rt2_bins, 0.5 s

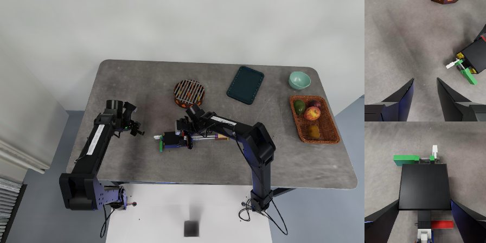R 300 53 49, -8 58 -81, 100 6 -5, 76. L 317 252 147, 43 -26 -87, -51 -86 1, 32. Camera -126 47 979, 49 -1 -87, 1 -100 2

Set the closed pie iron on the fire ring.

0 172 128 156 126 126 95 154 128 128 128 128 128 128 158
